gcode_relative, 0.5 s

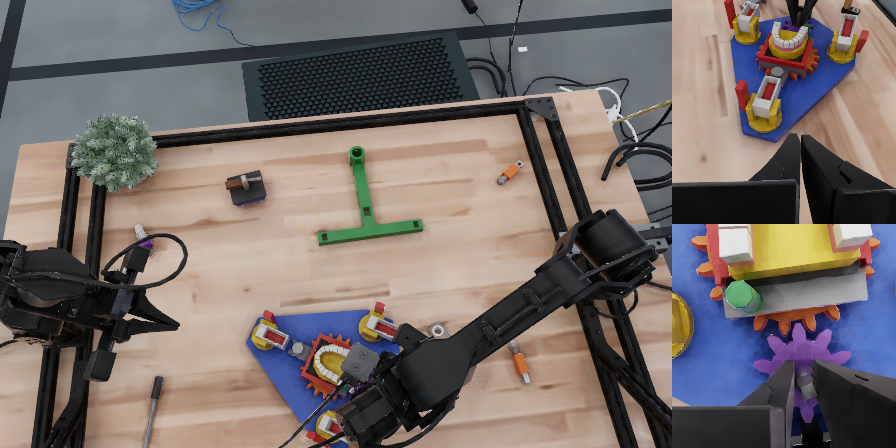R -150 -52 40, 17 21 -96, 80 -60 1, 11. L -54 238 165, -20 -77 -60, -97 25 1, 0. Camera -247 8 884, 41 -3 -91, -10 -99 -2

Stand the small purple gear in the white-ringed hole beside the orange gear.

T1 G91 G1 X-0.2 Y-0.4 Z-5.7 A0.0 B0.0 C0.0 S0.6
